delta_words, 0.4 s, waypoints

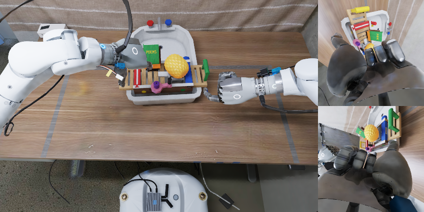R 196 632 409, -34 49 81, 93 4 36, 58, tips -56 -129 235, -53 -198 236, -20 -142 134, 1 -143 131, 21 -149 123. L -99 569 414, -30 88 36, 76 -1 65, 93, tips -78 115 218, -81 225 216, -32 149 122, -11 150 120, 9 156 112. Camera 845, -1 89 46, 100 1 0

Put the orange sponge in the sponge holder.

R tipaway 0 open 2t500500500i500501500m500500500 L left 13 up 1 near 7 tipaway 0 open 2t500500500i500500500r500500500
